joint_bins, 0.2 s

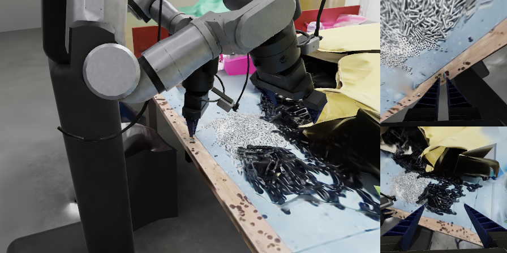R joints 3 -22 -16 -128 -37 87 -104, 349 -306 216, 56 17 -81, 28 -96 0, 103. L joints -49 9 -74 -73 41 79 54, 230 -20 26, -2 1 -100, -65 -76 0, 17. Camera -117 -840 556, 33 80 -50, 93 -38 0

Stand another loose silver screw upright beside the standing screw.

128 128 128 128 128 128 128 255 128 125 128 136 128 126 129 44
